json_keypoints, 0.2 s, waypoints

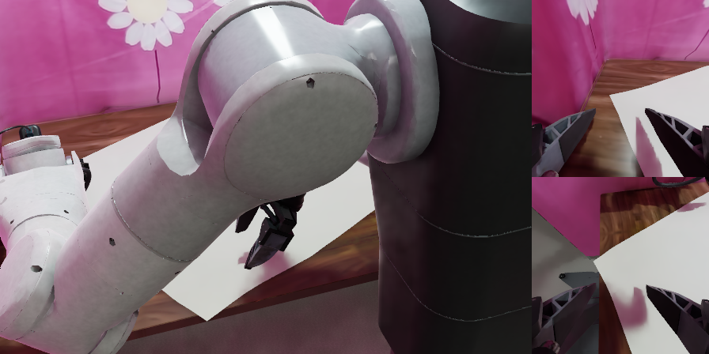R 269 148 66, -2 50 -86, 99 -9 -7, 80. L 549 434 42, 81 5 -59, 6 -100 0, 80. Camera -393 335 704, 76 -24 -60, -30 -95 0
{"right": {"points": [271.3, 88.1, 169.8, 219.4, 152.7, 69.7, 318.3, 144.0, 62.4]}, "left": {"points": [452.0, 427.3, 112.0, 552.2, 384.1, 41.5, 545.9, 483.5, 41.9]}}

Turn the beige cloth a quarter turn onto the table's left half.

{"right": {"points": [250.7, 117.5, 160.5, 197.8, 157.8, 48.8, 297.3, 163.7, 48.3]}, "left": {"points": [452.2, 427.1, 112.4, 552.4, 383.9, 41.8, 546.0, 483.3, 42.2]}}
